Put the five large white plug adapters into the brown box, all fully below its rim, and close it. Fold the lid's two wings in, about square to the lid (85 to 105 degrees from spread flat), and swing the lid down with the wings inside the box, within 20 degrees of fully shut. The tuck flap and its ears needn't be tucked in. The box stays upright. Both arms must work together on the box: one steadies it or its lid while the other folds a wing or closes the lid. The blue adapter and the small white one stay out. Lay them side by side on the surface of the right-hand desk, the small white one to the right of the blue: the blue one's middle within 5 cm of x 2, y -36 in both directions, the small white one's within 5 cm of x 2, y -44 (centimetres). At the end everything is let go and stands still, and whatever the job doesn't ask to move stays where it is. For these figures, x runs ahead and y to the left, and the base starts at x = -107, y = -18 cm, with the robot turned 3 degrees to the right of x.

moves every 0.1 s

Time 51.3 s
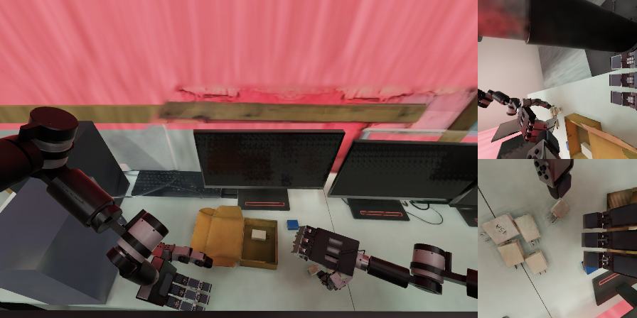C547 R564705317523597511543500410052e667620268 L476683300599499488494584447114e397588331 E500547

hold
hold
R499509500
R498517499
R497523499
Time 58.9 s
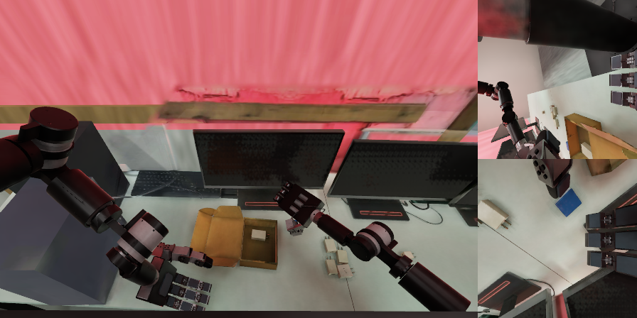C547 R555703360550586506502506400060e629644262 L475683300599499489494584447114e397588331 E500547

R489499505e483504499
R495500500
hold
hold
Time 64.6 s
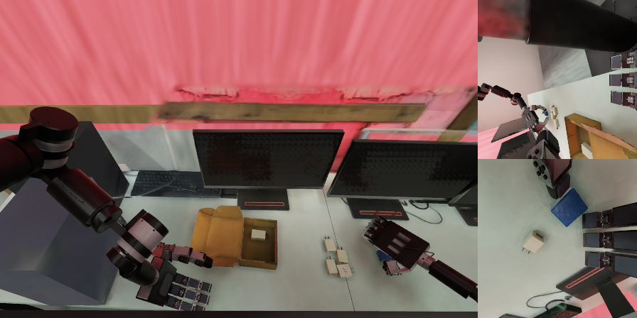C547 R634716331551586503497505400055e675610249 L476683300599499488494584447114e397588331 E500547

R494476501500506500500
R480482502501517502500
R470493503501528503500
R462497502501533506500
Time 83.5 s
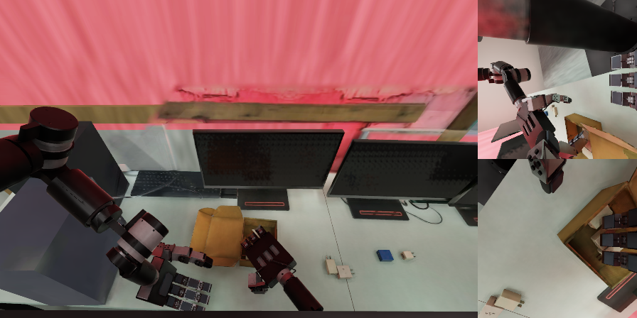C547 R520707312532594489490492401097e607644232 L476683300599499488494584447114e397588331 E500547

R501501502
R501501502
R501500502
R501500502
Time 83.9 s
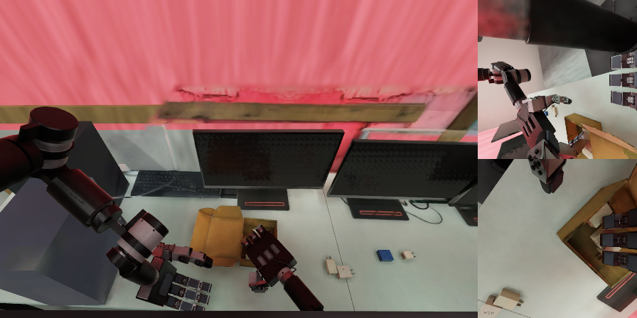C547 R520707313532594489490492401097e607644232 L476683300599499488494584447114e397588331 E500547

R501500503
R501501503
R501501502
R501500502
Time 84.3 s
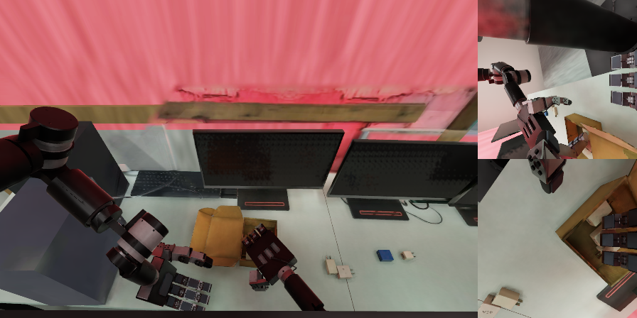C547 R521707314532594489490492401097e607644233 L476683300599499488494584447114e397588331 E500547

R501500503
R501501502
hold
hold
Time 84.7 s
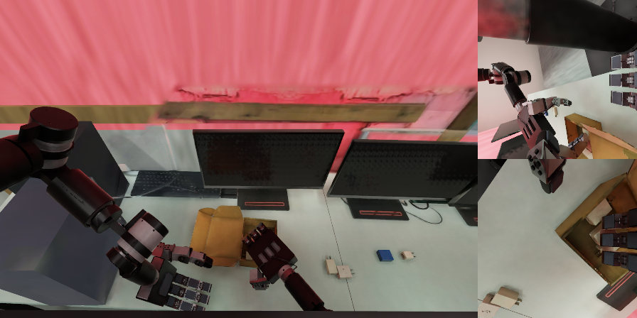C547 R521707315532594489489492401097e607644233 L476683300599499488494584447114e397588331 E500547

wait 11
R499496497
R499493495
R496497489
R494502485
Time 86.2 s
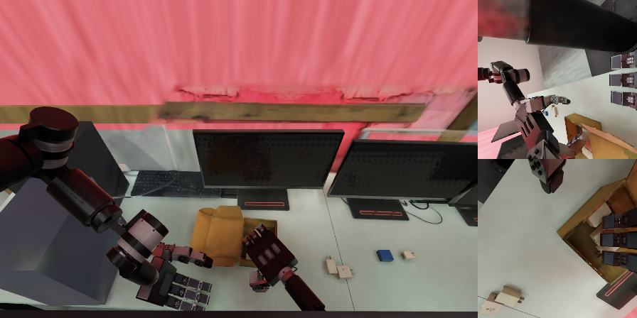C547 R521706312532594489490492401097e607643231 L476683300599499488494584447114e397588331 E500547

R497506491
R499507498
R500504501
R501501502
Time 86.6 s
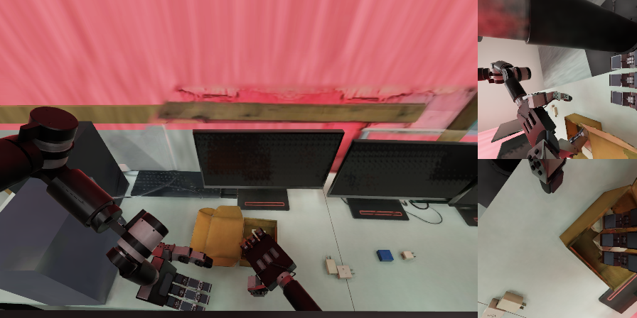C547 R520708311532594489490492401097e607644232 L476683300599499488494584447114e397588331 E500547

R501501504
R502500505
R502500506
R502500506
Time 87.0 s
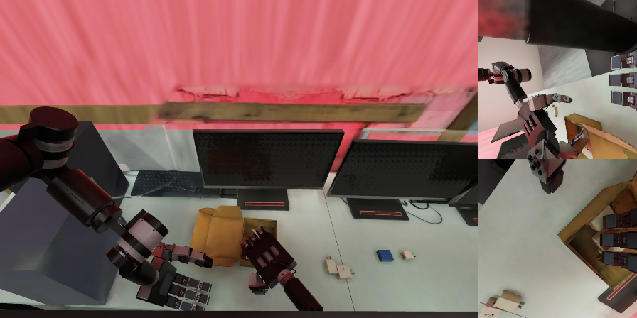C547 R520708313532594489490492401097e607644233 L476683300599499488494584447114e397588331 E500547

R501500506
R502500506
R501497505
R501494504
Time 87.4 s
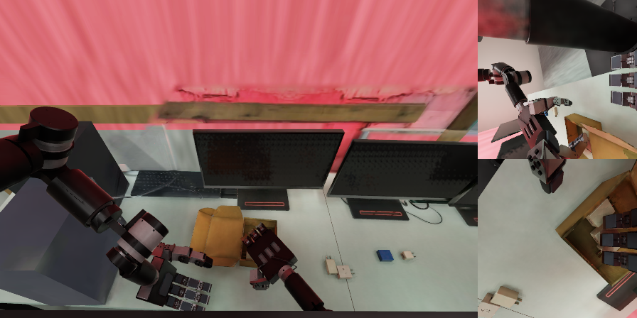C547 R522708315533594489490492401097e606644232 L476683300599499488494584447114e397588331 E500547

R501482502
R499471499
R497473497
R498479496
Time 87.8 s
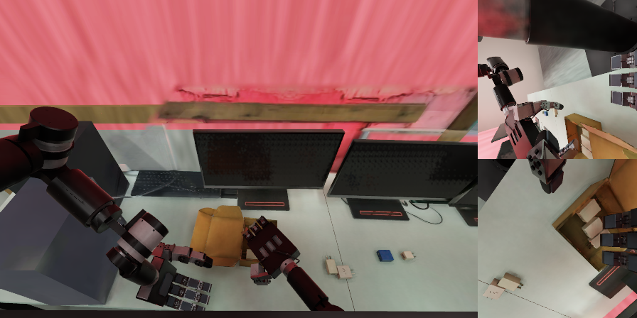C547 R522697316534594490490493401097e602641225 L476683300599499488494584447114e397588331 E500547

R499489497
R498497498
hold
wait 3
R509501500
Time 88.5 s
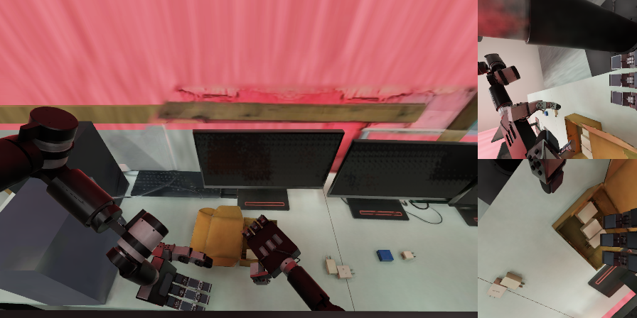C547 R522695315532594489490492401097e602639222 L476683300599499488494584447114e397588331 E500547

R518502500501500501500
R537506499503499501493e553506511
R554508500504499500493
R564509501505499499496
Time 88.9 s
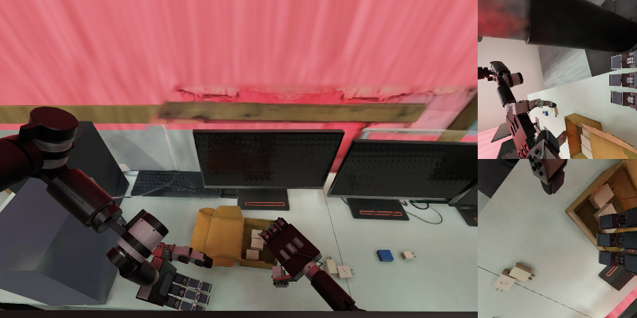C547 R538698314529595491490494401086e623639227 L476683300599499488494584447114e397588331 E500547

R565508501505498500494
R567509502505498499496
R567509502505498499493
R566508501506498500496
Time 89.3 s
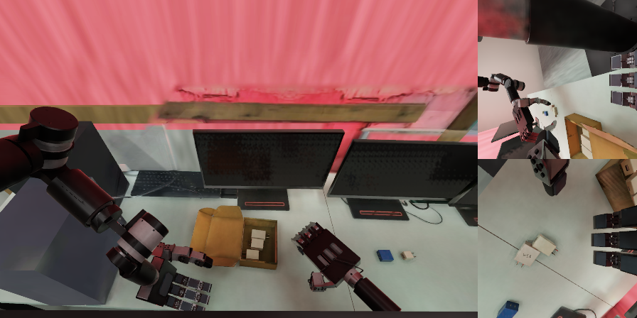C547 R565701314527596497492499400073e654630239 L476683300599499488494584447114e397588331 E500547

R567507502506499500494
R564507502505499500496
R561507502505498500494
R545505501504499499500
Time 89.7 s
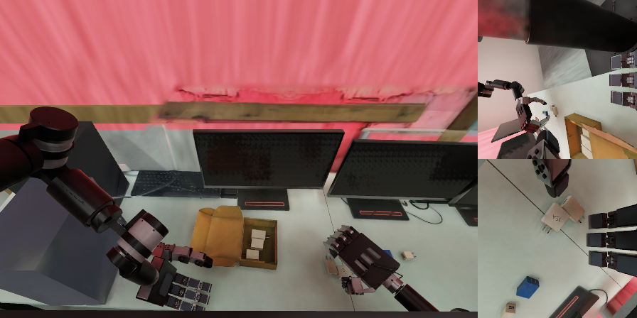C547 R590704314525597503493505400065e670618246 L476683300599499488494584447114e397588331 E500547

R529503501
R512501499
R502500499
hold
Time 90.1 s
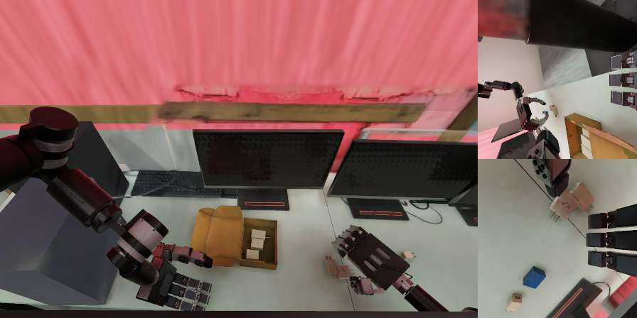C547 R595705315526597505493507400065e672616247 L476683300599499488494584447114e397588331 E500547

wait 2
R500509499501501500500
R499518497501503501500
R497524497500503501500
R497526498500503500500
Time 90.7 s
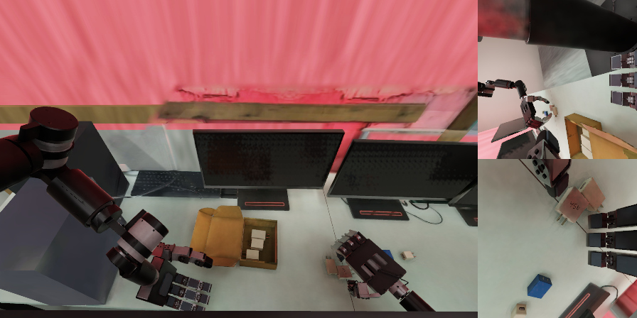C547 R595713313526596504489507401065e668620246 L476683300599499488494584447114e397588331 E500547

R498520500
R498512500
R500506503500500500474
R501504505500500500474
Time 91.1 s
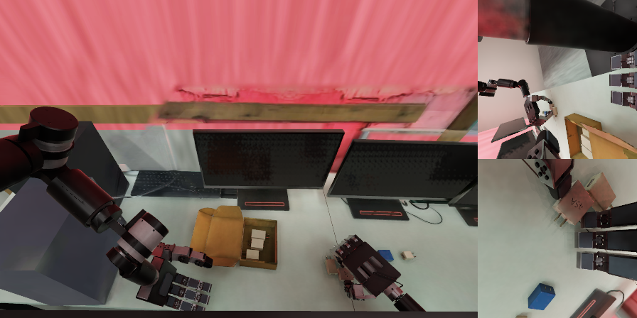C547 R595717314526597504488507401038e665624246 L476683300599499488494584447114e397588331 E500547

R500502503500499500495
R500501501500499500491
hold
Re498501495
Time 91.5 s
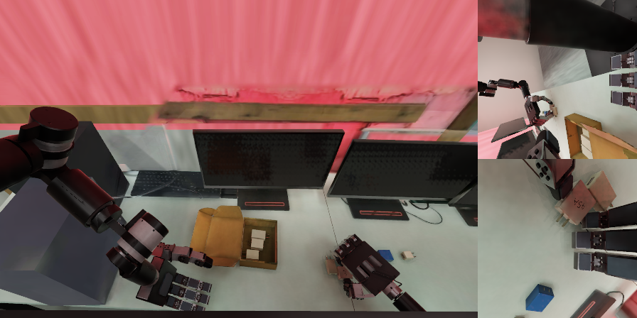C547 R595717315525597505489508401030e665624246 L476683300599499488494584447114e397588331 E500547

R500496500e500499494
R501493500
R500481500
R500471500
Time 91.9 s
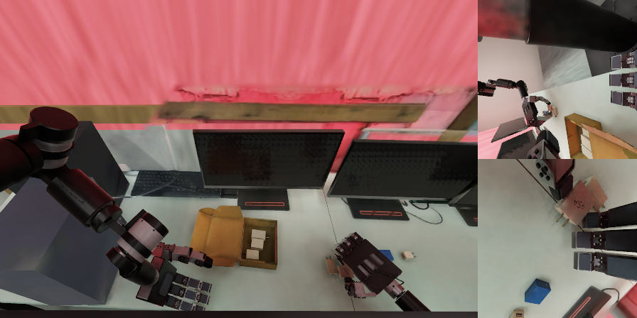C547 R594712315526597505489508401030e667621245 L476683300599499488494584447114e397588331 E500547

R500475500
R501484499
R501492500
R500498500
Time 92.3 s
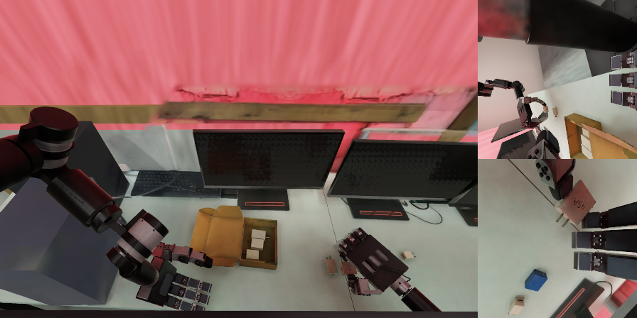C547 R594706314525597505489507401030e670617244 L476683300599499488494584447114e397588331 E500547

hold
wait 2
R492499504501501500500
R484498507
R465495514502502498500
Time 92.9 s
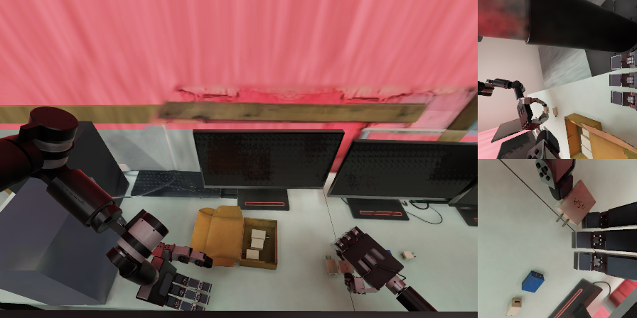C547 R590705317528596506488509401030e666621243 L476683300599499488494584447114e397588331 E500547

R451493521503502497500
R441492522503502499500
R440492524503503498500
R439491524503503498500
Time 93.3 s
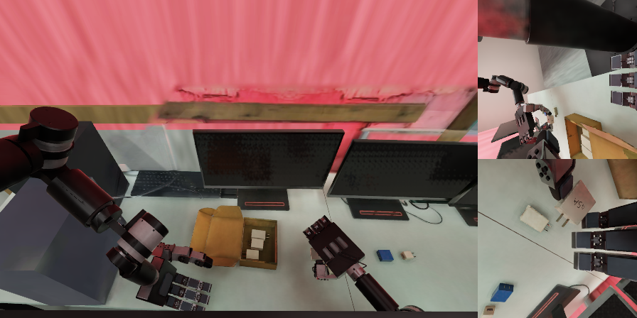C547 R566702326533594510486515402030e647635241 L476683300599499488494584447114e397588331 E500547

R438491523503503499500
R438491523503503499500
R438491524503503498500
R439491524503502498500
